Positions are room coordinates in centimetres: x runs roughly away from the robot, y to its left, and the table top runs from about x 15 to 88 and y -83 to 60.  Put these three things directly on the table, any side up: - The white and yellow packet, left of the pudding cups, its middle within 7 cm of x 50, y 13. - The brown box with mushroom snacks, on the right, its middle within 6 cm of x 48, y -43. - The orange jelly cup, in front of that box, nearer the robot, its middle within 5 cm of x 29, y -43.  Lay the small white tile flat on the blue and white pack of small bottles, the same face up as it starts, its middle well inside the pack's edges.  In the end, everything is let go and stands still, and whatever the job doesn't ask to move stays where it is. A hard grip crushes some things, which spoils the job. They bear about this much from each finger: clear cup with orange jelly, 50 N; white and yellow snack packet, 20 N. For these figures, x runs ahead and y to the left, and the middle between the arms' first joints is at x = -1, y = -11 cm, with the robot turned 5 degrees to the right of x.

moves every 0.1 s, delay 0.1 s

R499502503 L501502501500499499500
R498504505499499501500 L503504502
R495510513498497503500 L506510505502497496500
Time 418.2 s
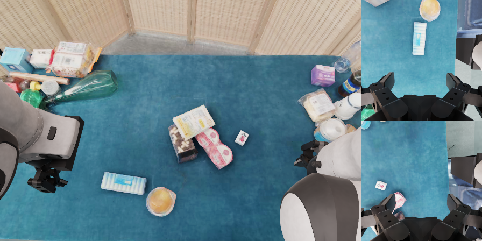C567 R561636267500600499487499401085e547551151 L435637281500600498491498400085e422551166

R492515520498496505500 L510515508503496494500
R488522530497493508500 L515523512504494491500
R486527536496492510500 L518529513504492489500
R485530541495491512500 L521533514505491488500
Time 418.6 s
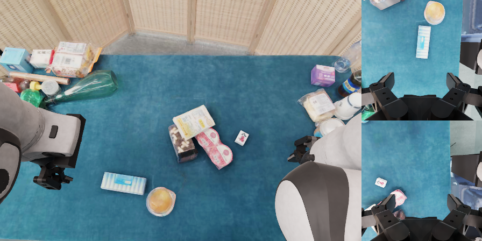C567 R558639272496600498490497401085e548549157 L437640284505600501494501400085e422550167

R485532544494491512500 L523535514504491488500
R486532545494490512500 L524535514504491487500
R486532546495490512500 L524534514504491487500
R486532546495490512500 L524533514504491487500
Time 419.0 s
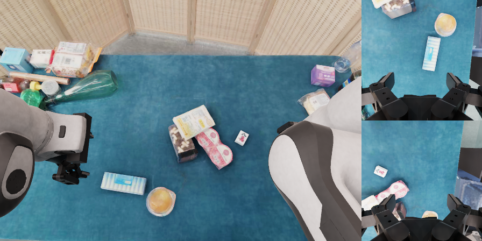C567 R554647282486599493499492400085e551544174 L442649289516599507502506400085e421548172

R486532546496491512500 L523533514504491487500
R486532546496491512500 L523533514504492487500
R487533546497491512500 L522533514504493487500
R487533546497491512500 L521534514503493487500
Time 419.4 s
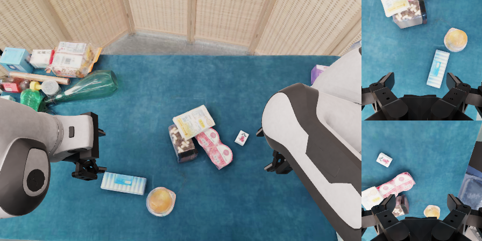C567 R549655293475596487508489401085e553544193 L448657293528595513513510401085e419546179

R487533546497491512500 L520534514503494488500
R487533546497490512500 L520535515503494488500
R486533545497490513500 L519535515503494489500
R485532543497490513500 L518535516503494489500
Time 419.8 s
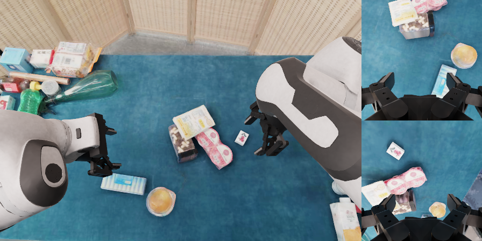C567 R545664305466593484517489402085e553547211 L455665297540590518522510403085e418544191

R485531542497490513500 L517535517503494490500
R485531542497491514500 L517534520503494490500
R485530542497491514500 L517534521502494491500
R485530543497491515500 L516534523502495491500
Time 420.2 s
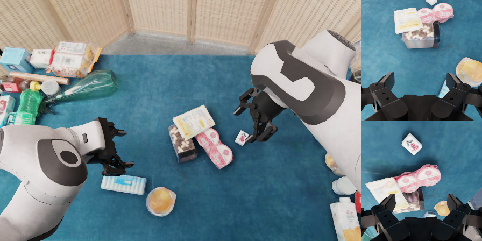C567 R541673316457588480526490404085e553555227 L461673300551583524531508405085e420544204

R485531543497491515500 L517534523502495490500
R485531543498491515500 L518534523502496489500
R484531543498491515500 L519534523502496489500
R488523532499493512500 L513526518502497492500
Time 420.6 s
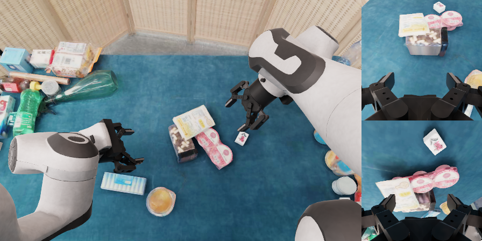C567 R537681327449582475533492406085e554565241 L466681305558576529538506408085e429545216

R489521530499494511500 L512525517502498493500
R490518528499494511500 L512522516502498492500
R490515527499494511500 L512520515502497492500
R492511521499495509500 L508516512501498494500
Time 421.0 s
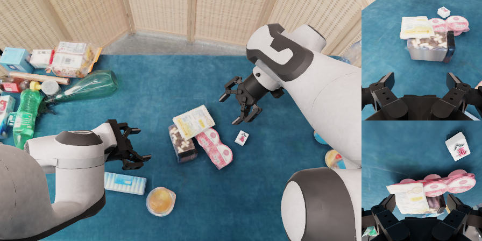C567 R534687335444578472539494408085e556576251 L470688308563571531541503409085e436548226

R493511518499496509500 L506515511501498495500
R494510515500497508500 L505512510502499495500
R494509514500497508500 L504511509502498495500
R494508512500497507500 L504510508502499495500
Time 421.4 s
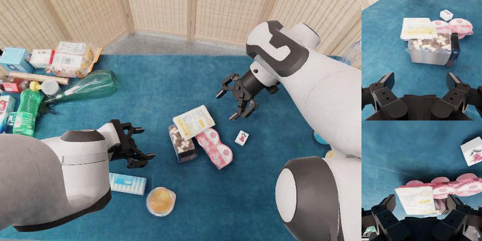C567 R533690340441575470541496409085e558583256 L472691311566568532543501410085e439550231

R494507511500497507500 L504510508502499496500
R495505508500497506500 L503508507502499497500
R496504508499497506500 L503508506502499497500
R496504508499498506500 L503508506502499496500
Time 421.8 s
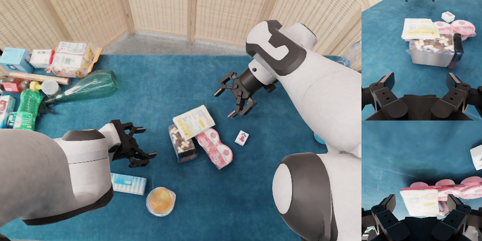C567 R532692343439573469543498410085e559588258 L473693312567566533544500410085e441552233

R496505508500498506500 L504508506502499496500
R497504506500498506500 L503507505501499497500
R497503504500498505500 L502506504
R497501502499498504500 L502504503
